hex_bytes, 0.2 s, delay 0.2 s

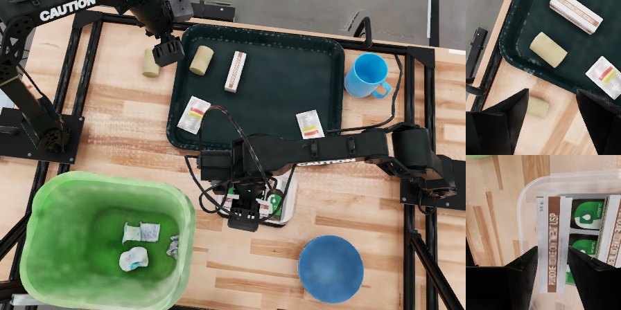R 42 862 110, -6 96 -28, 18 28 94, 30. L -133 791 481, 21 97 10, 28 3 -96, 48. Camera 953, 1 97 25, 100 -1 0

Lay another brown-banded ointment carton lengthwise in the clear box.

7FE821875800800800AB1800800800800800800663
